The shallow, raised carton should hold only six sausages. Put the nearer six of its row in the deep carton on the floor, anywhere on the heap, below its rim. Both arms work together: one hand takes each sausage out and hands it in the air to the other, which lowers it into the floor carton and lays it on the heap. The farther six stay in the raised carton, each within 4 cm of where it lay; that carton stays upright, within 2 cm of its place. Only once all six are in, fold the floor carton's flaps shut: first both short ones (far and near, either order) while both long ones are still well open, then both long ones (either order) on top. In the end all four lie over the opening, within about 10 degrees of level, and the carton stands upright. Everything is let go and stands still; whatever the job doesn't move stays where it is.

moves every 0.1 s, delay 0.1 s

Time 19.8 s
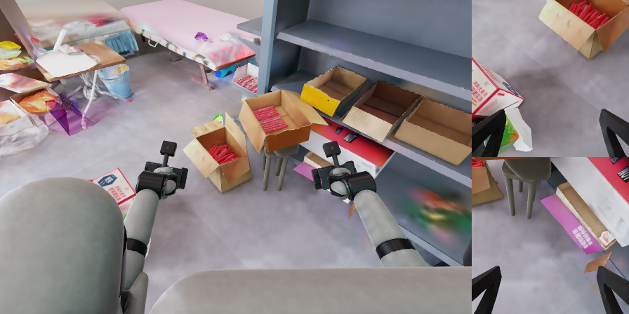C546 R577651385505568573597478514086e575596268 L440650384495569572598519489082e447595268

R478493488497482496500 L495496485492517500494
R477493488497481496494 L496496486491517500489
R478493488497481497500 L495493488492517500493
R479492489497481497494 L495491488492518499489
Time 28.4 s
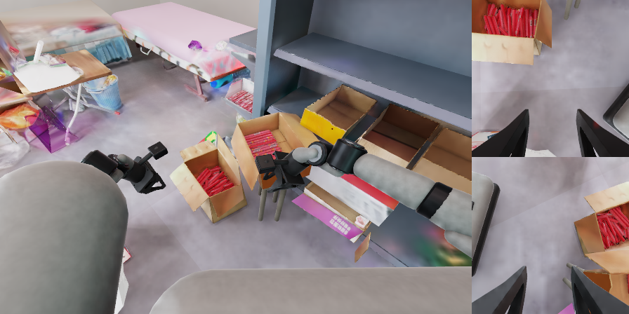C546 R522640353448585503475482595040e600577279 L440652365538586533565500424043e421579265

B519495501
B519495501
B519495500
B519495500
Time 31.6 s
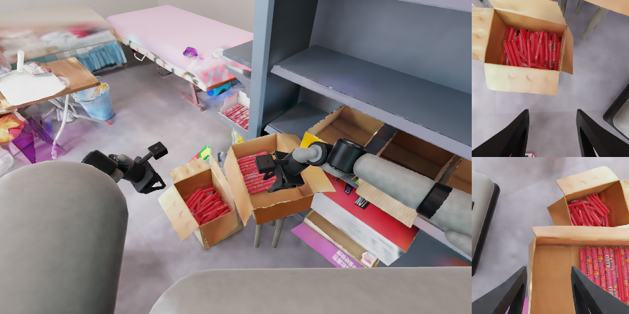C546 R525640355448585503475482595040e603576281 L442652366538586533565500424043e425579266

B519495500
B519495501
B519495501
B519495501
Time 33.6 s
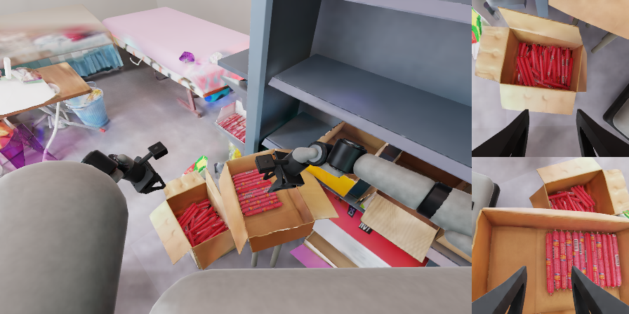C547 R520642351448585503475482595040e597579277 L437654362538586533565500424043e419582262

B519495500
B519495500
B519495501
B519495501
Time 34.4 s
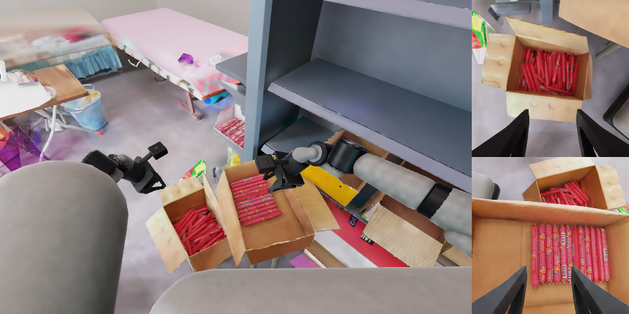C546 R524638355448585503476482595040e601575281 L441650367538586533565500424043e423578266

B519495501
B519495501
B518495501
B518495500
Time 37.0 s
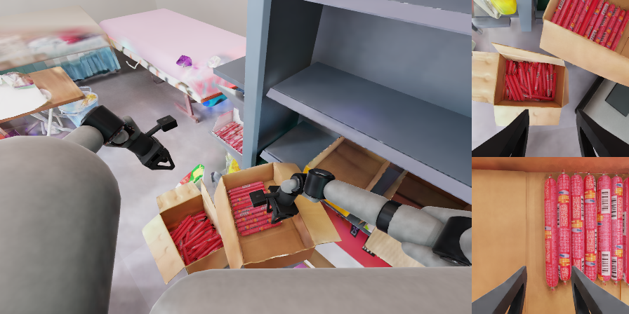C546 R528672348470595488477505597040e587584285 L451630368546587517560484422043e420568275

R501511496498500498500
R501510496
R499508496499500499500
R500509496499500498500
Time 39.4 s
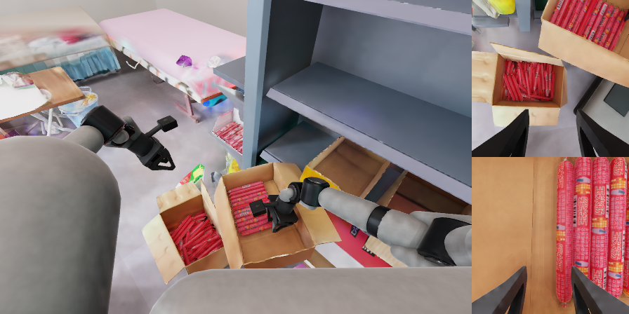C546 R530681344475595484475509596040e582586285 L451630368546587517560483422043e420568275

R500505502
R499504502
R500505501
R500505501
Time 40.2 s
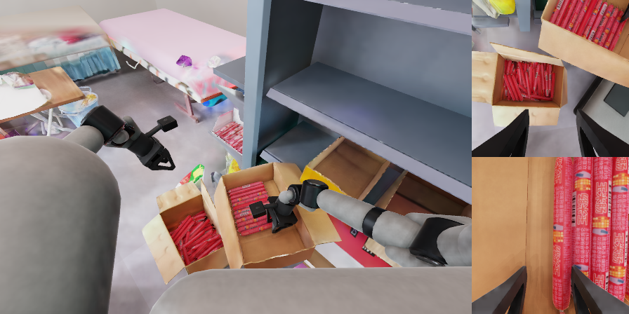C546 R530684345474595485474508596040e580587286 L451630368546587517560483422043e420568275

hold
R501501498
R502503495
R502503491
R504503487
R505500489
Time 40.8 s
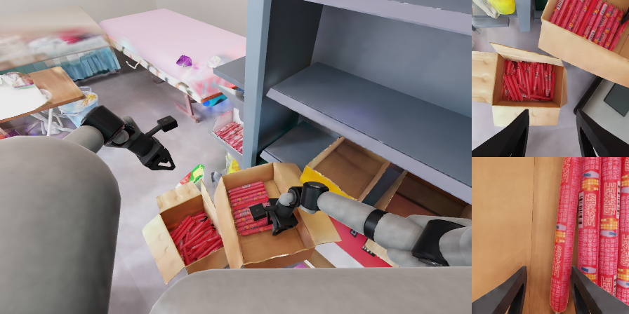C546 R530685343474595484474509596040e581587285 L451630368546587517560483422043e420568275

R504499491
R502495496
R500491498
R499491504
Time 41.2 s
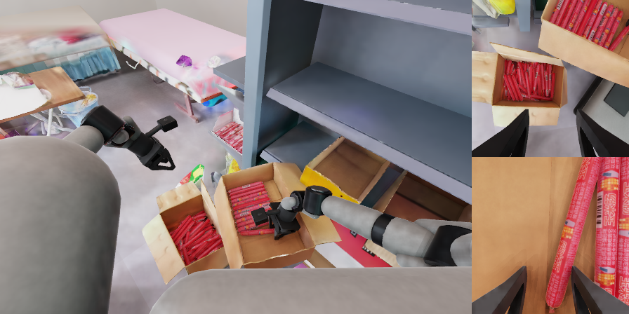C546 R531684340474595485474509596040e584587283 L451630368546587517560483422043e420568275

R499494508
R499498511
R498500512
R499501508
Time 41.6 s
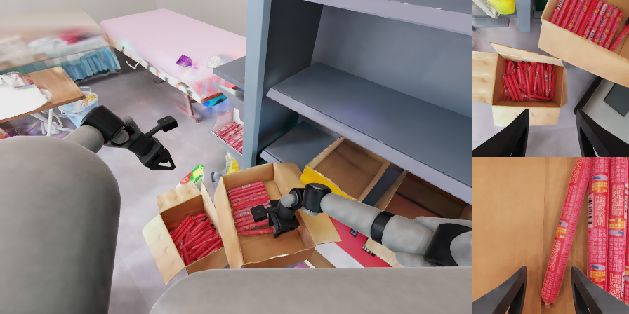C546 R530683342474595485475509596040e584587283 L451630368546587517560483422043e420568275

R499502504
R500504503
R501505502
R501505502
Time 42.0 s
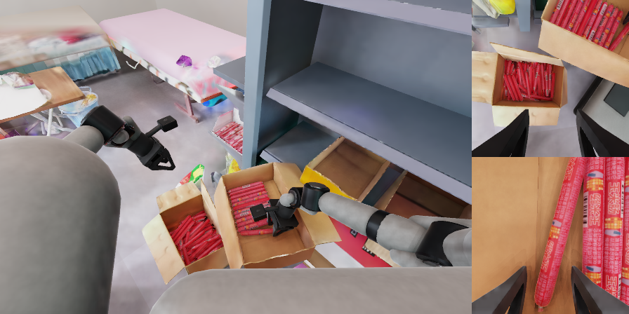C546 R530685343474595484475509596040e582587284 L451630368546587517560483422043e420568275

R500505502
R500504502
hold
hold
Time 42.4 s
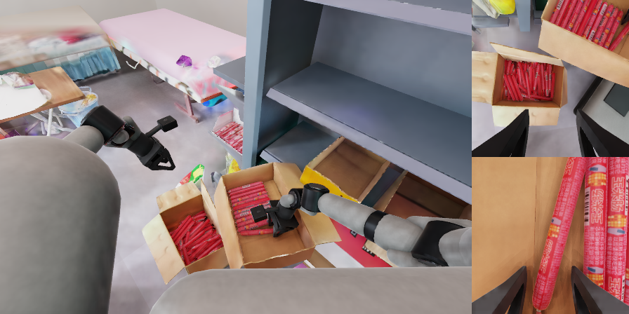C546 R531686343475595484475509596040e581587285 L451630368546587517560483422043e420568275

hold
hold
hold
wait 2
R500500500500500500468
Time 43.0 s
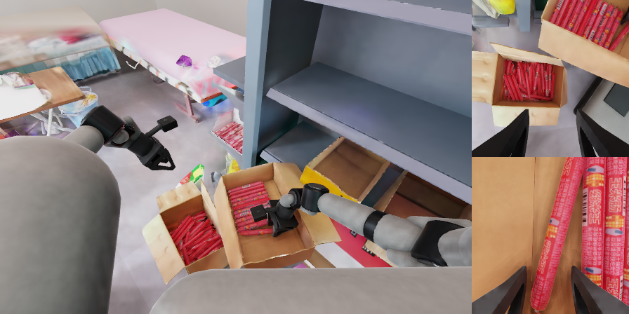C546 R531686343474595485475509596040e581587285 L451630368546587517560483422042e420568275

R500500500500500500468
R500500500500500500481
R500499500500500500494
R500499500500500500494
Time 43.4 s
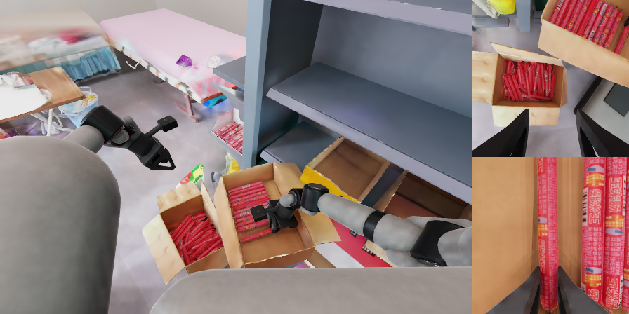C546 R531686343474595485475509596015e581587285 L451630368546587517560483422042e420568275

R500499499500500500494
R502487500 L499499501501501499500
R504476500 L498499501
R504466501502500502490
R505461504504500503490
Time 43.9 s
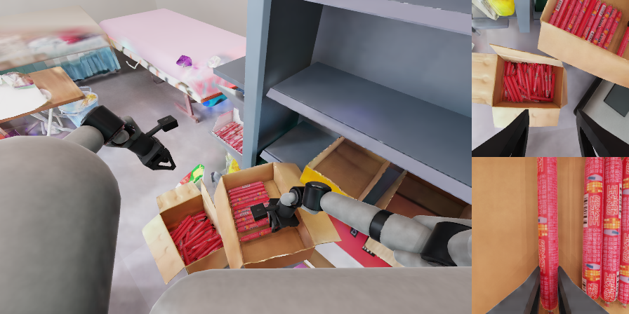C546 R530681343473595485474508596014e585586284 L452630368547587517559483421042e420568275

R506462502504499504490
R505464500503499504490
R504463500503500504490
R503461501504500504490
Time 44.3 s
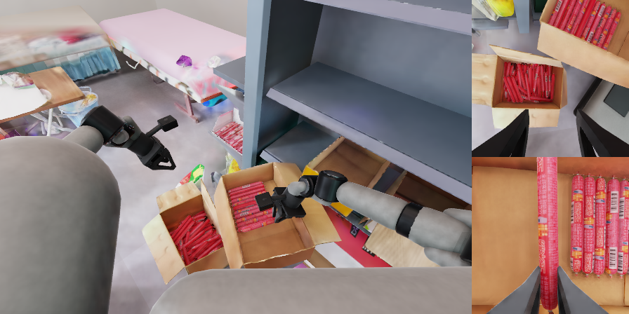C546 R531666343467594490473501596014e594580281 L452630368547587517559483421042e420568275

R503472502503500503490
R503473501503500503490
R501467501504501504490
R501460502505500505490
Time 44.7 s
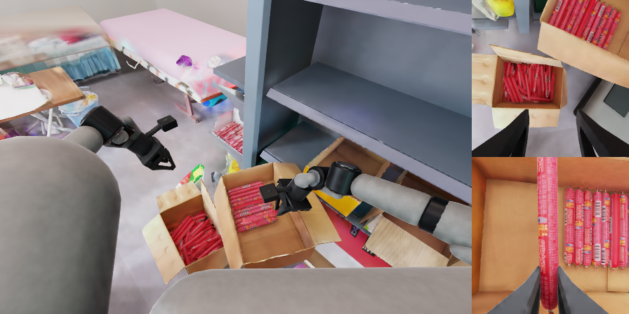C546 R531654343462592493472496596014e601575279 L452630368547587517559483421042e420568275

R503472504503500503490
R499474506504499502490
R490469507506498504490
R485462509508497506490
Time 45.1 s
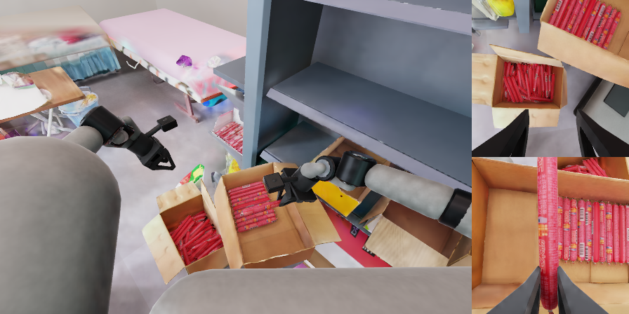C546 R530643344457590498471489595014e605570278 L452630368547587517559483421042e420568275

R493474509506499504490
R486488511506497502490
R474495515508495502490
R465494519510493503490
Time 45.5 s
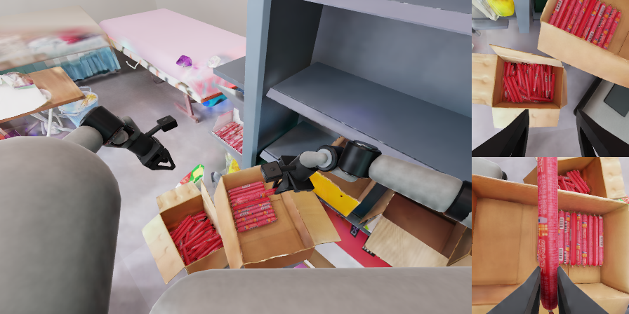C546 R525635349453588505469479593014e606569278 L452630368547587517559483421042e420568275

R475494514507495502490
R476495516507495501490
R472498519509495501490
R465498521510494502490
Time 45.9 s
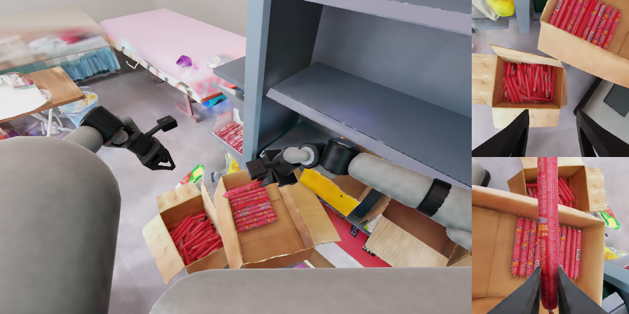C546 R516634355451587511464469588014e599573283 L452630368547587517559483421042e420568275

R473497513507495502490
R475496515507495502490
R472497519509494501490
R466498521510494501490
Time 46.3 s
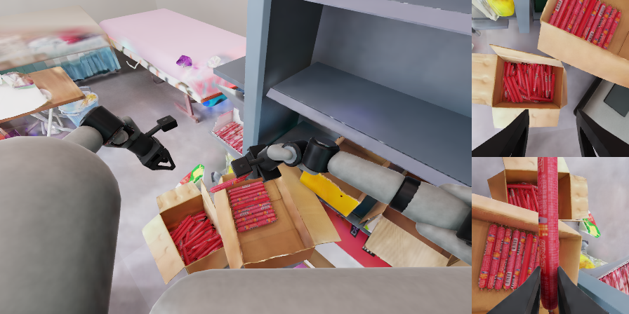C546 R506635362449584517459459581014e592576287 L452630368547587517559483421042e420568275

R472495513507495502490
R473496514507495502490
R472498519509494501490
R467498521509494502490
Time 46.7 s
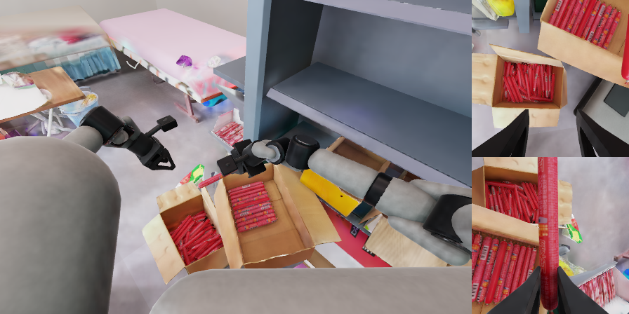C546 R495636368447582522454450573014e583579292 L452630368547587517559483421042e420568275

R472493515507495502490
R474494515507496502490
R475495518508495501490
R475497517507495501490
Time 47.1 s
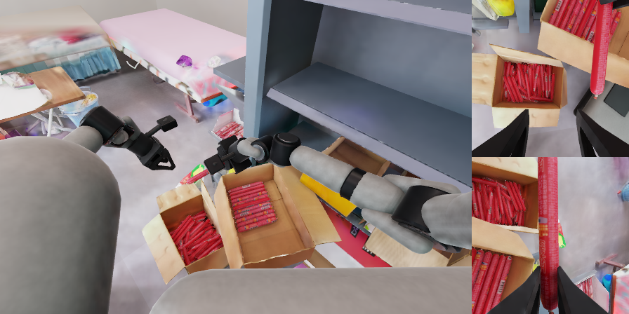C546 R485636374444578526450442565014e573579296 L452630368547587517559483421042e420568275

R476493514507496502490
R483493510505498502490
R487496507504498501504
R489497508503498500500
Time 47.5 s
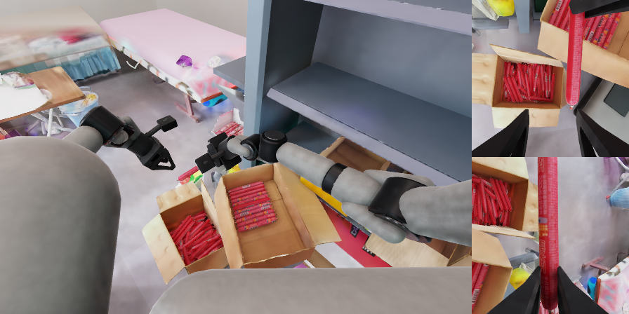C546 R478636379441575530448437558014e565578299 L452630368547587517559483421042e420568275

R490495508503498501500
R490493507503498501490
R492495506503498501490
R492497506503498501504
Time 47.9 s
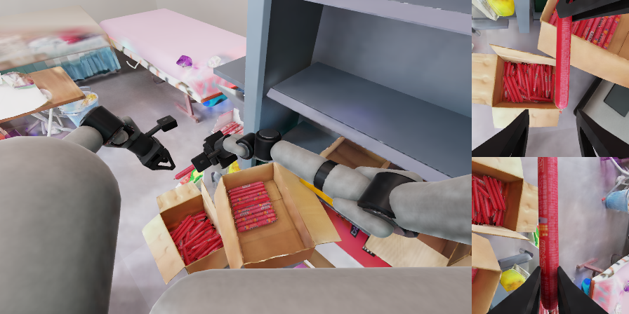C546 R475636381440574531447435555014e561577301 L452630368547587517559483421042e420568275

R492497506503499500500
R493495504
R495494503501499501490
R498496503
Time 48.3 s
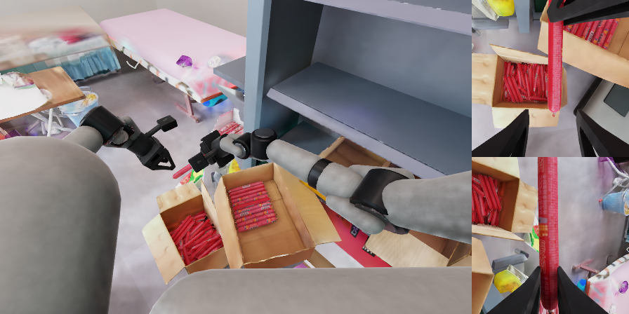C546 R472636382440573531447434553014e558577302 L452630368547587517559483421042e420568275

R500497502501500500504
R499496501
R499497502
R498497501501499500490
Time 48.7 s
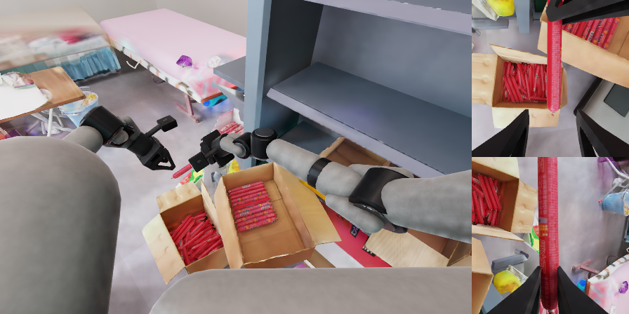C546 R472636383440573531447434553014e558576302 L452630368547587517559483421042e420568275

R500498501
R499498501500500500504
hold
hold
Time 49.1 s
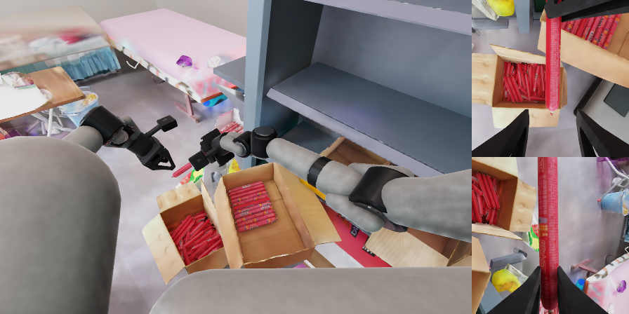C546 R472636383440573532447433552014e558576302 L452630368547587517559483421042e420568275

R500500499500500500490
hold
R501502500500500500504
L506505503
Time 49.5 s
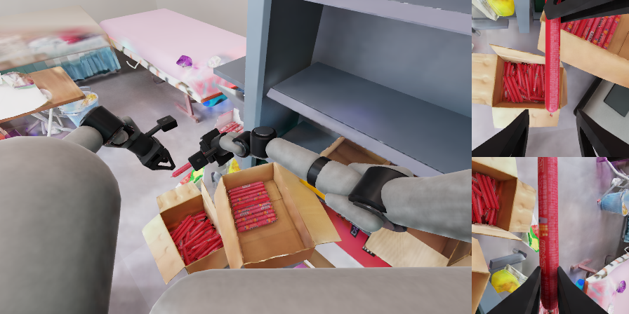C546 R472635383440573532447433552014e558576302 L452630368547587517559483421042e420568275

L511510506
R500500499500500500490 L517516509
L521518511
R501500500500500500504 L517515511502500501493
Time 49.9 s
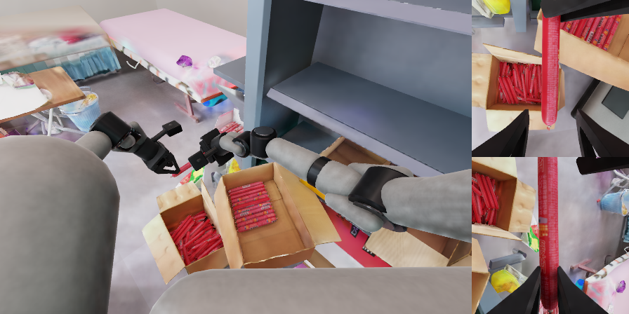C546 R472635383440573532447433552014e558576302 L455635369548587515559481422042e423571277

L514514509502500501493
L508507506502500501469
R500500500500500500490 L503501504501500501473
L500498503501500501485
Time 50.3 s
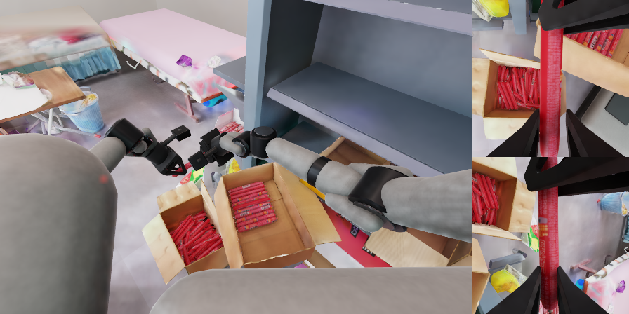C546 R472635383440573532447433552014e558576302 L459641371547587516560482422019e426574279

R500500500500500500504 L502498503501501501493
L502498503501501501494
L501497503501500501494
R500500500500500500518 L501498503
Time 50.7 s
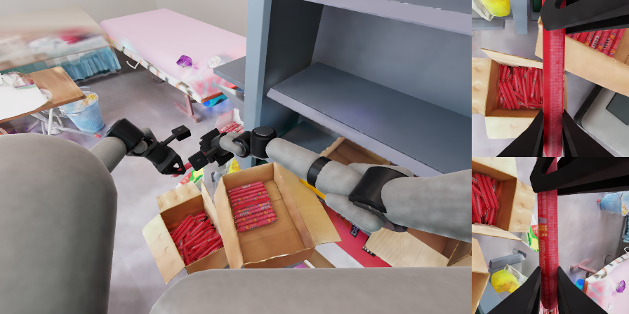C546 R472635383440573532447433552014e558576302 L459641371547587516560482422015e426574279

R500500500500500500518 L501498502
R500500500500500500513 L501498502
hold
hold
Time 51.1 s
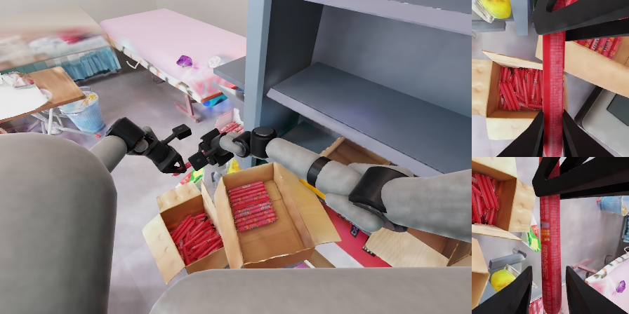C546 R472635383440573532447433552030e558576302 L459640371547587516559483421015e427574279

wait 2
R507491496500500500510
R513483493500500500510
R522482490498502499506 L498512497501497499490
R529488489496503498500 L497525495501494498490
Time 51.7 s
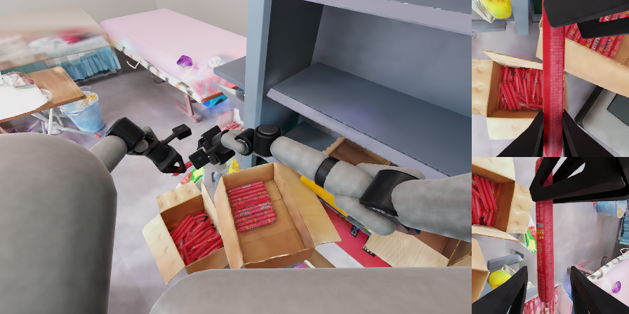C546 R474630381438572532447432551039e564576301 L459640372546587518560484422015e427575279

R527495489495503498500 L497537490500491496490
R524501490494504498500 L499542487499490495490
R521503488494504498500 L498540488500490496490
R519503487493504498500 L498538490500490496490
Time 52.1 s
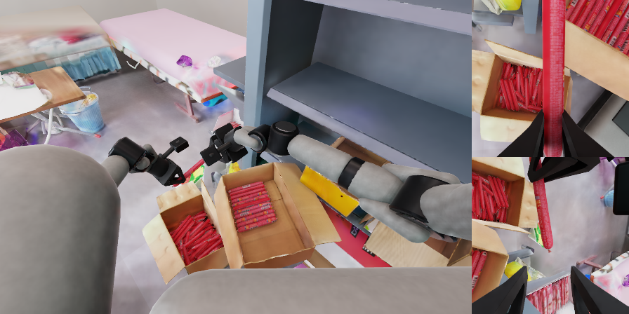C546 R483627377441575530448436557039e574576298 L457653370545586524569484429014e429581275

R519505488493504498500 L498538491500490495490
R519504489493505498500 L498538491501490495490
R513504492495503499500 L500526492500493497490
R512504491495503499500 L501526492500493497490
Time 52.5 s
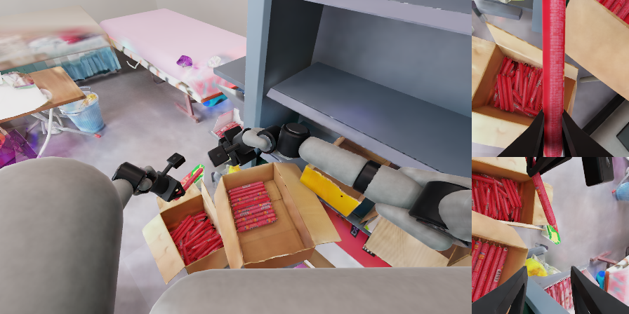C546 R490627374444578528451442565039e580576295 L455667367545584531576482438014e434589272

R514504490494503499500 L498530494501491496490
R517503489493504498500 L496536493501489496490
R513504492495503498500 L500529489499493497490
R513503492496503499500 L502528492499493497490
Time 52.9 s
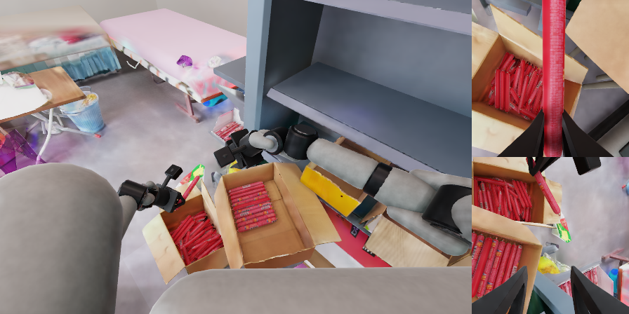C546 R495628371446581525453447570039e584576293 L454678365544582537582480447014e439594270

R515503489494504499500 L498530498501490498490
R519505487493504498500 L496534498501489499490
R520505487492504498500 L501535499500489499490
R520504487492505499500 L501535502499488500490
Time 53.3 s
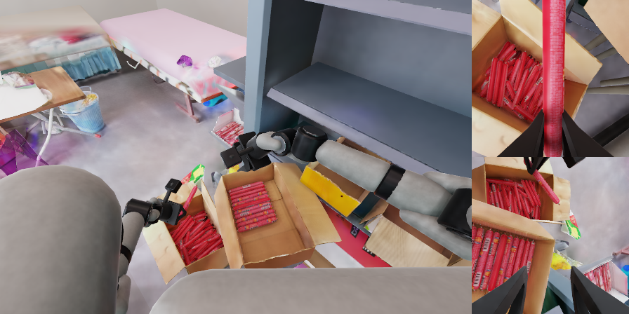C546 R500629367448583521455452576039e588575291 L452692362540582542588479458014e447596273

R518503489493504499500 L502526507500489500490
R520503489493505498500 L507524512500489500490
R523503487492506498500 L511523513500488501490
R515505491495503499500 L515521512500494498490
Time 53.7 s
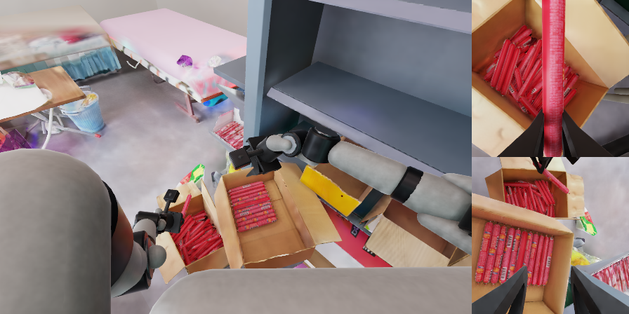C546 R508630362450585515459461582039e595576290 L450705362528584547595482476014e460597285

R512508496497502499500 L509520503499497497490e510520504
R515507492494503499500 L500524501498492501490e511522504
R512503493495503499500 L501519505498494501490
R518504493495504498500 L509523507498492501490
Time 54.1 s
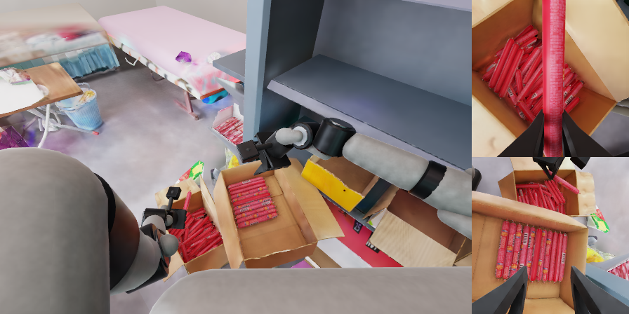C546 R510617358452587512462467586039e597565286 L449699363523585548597482484014e461590286

R512506493496503499500 L503517509498494500490
R518509492495504498500 L504522507498491501490
R512508494496503498500 L500517506498494500490
R517509491494503498500 L504522505498492501490
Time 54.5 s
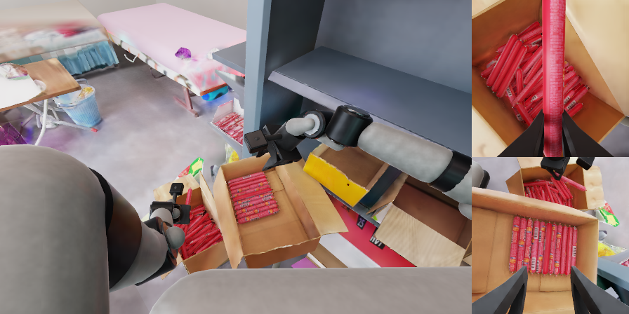C547 R519616351454588509466472590039e604565281 L454702362517587547599485492014e467594284

R511506493495502499500 L502518506498494500490
R515512493495503498500 L505523505498492501490
R509512494496502498500 L501520507497494500490
R514516492494504497500 L504525505498493501490
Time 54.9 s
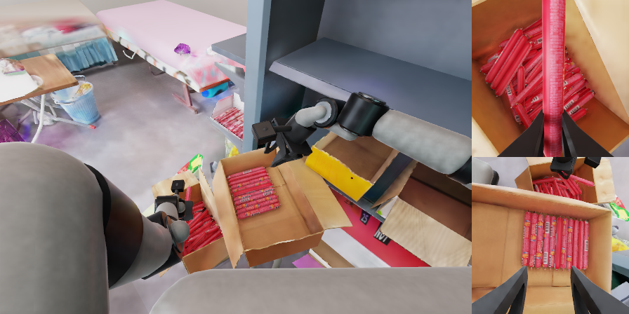C547 R521611351455589505469479593039e605562282 L452702366511589545599487501014e466593289

R509511495496503498500 L501521508498495500490
R506509497 L503517504498497499490
R506516496497501498500 L501519503499495500490
R506514496496501499500 L500518504497495500490
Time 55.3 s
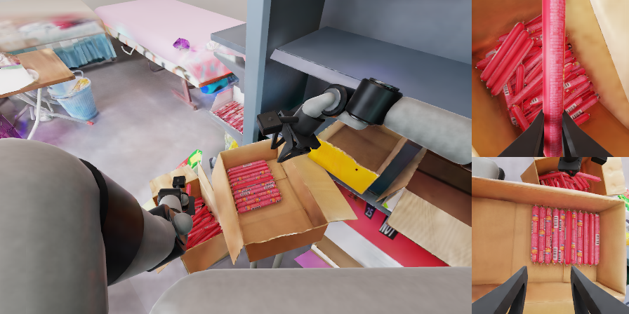C546 R525604351458590502471484594039e608556283 L454698369507590543599490507014e470590292

R508519495495502498500 L505526500497495500490
R505515496497501498500 L501521506497497500490
R503512496 L502517505498497499490e497521504
R502518497498501498500e500513503 L501521503499497500490
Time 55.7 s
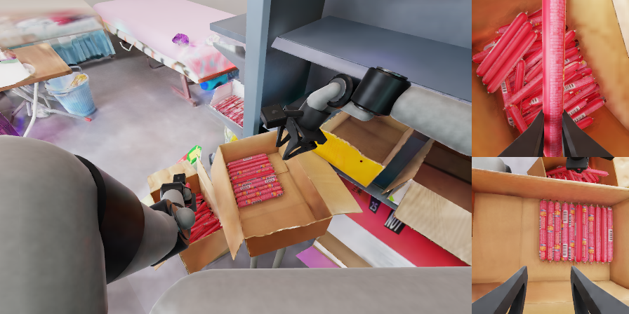C546 R528597350459591499473489595039e609550283 L456693370504592539599491511014e471585294

R503515499498501498500e500512503 L497520503497498500490
R503522498497501498500 L496529496496497500490
R505518501498502498500 L496524502496498500490
R503515500497501498500 L497518502497498500490
